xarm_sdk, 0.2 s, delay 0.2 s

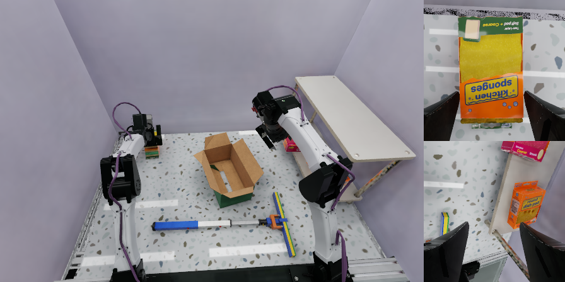R 430 -248 234, 37 -40 -84, 23 -84 50, 66. L 626 351 59, 72 5 -69, 7 -100 0, 86. Camera -89 68 812, 68 -4 -73, -6 -100 0
right.set_servo_cartesian([429.7, -247.5, 233.9, 149.3, -12.7, 23.0])
right.set_gripper_position(646)
left.set_servo_cartesian([626.3, 351.4, 59.3, -179.9, -46.0, 4.2])
left.set_gripper_position(841)

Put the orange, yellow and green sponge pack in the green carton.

right.set_servo_cartesian([429.9, -247.5, 233.9, 149.3, -12.7, 23.0])
left.set_servo_cartesian([626.2, 351.4, 59.2, -180.0, -46.0, 4.4])
left.set_gripper_position(797)
